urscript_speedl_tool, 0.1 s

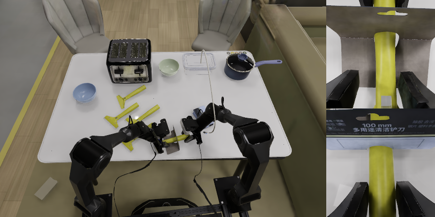R 117 874 387, -50 85 -18, -26 6 96, 27. L 14 870 367, 54 83 13, 24 0 -97, 39. Camera 906, 0 84 54, 100 0 0

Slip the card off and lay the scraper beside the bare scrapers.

speedl(in_tool([0.000, 0.000, 0.000, 0.00, 0.00, 0.00]), a=5) # right
rq_move(255) # right
speedl(in_tool([-0.017, 0.003, 0.013, 0.00, 0.00, 0.00]), a=5) # left
rq_move(130) # left
